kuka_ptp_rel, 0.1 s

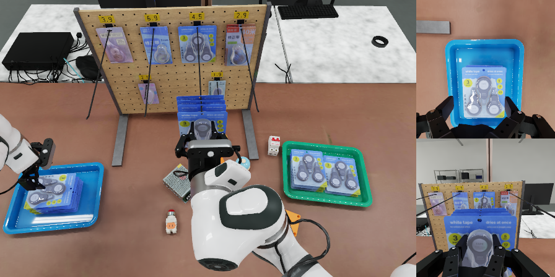R joints -29 -43 81 -123 -56 151 110, 406 12 440, 98 5 -18, 5 -100 0, 47. L joints -4 -22 7 -156 4 136 85, 384 545 186, 0 0 -100, -100 -8 0, 89. Camera -4 -2 1010, 55 0 -84, 0 -100 0

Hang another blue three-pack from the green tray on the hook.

R: PTP_REL {A1 -0.02, A2 -0.05, A3 0.01, A4 0.01, A5 0.07, A6 0.06, A7 -0.03}
R: GRIP(7.4)
L: GRIP(88.8)
